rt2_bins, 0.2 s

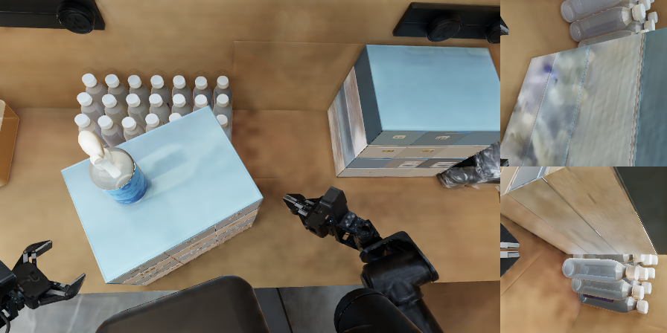R 288 -272 153, 71 48 -51, 56 -83 0, 3. L 317 258 145, 46 -73 -51, -85 -53 0, 107. Camera 136 -53 944, 32 -18 -93, -31 -95 7

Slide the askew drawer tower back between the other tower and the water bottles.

0 132 146 116 129 126 149 255 143 108 117 128 128 97 0
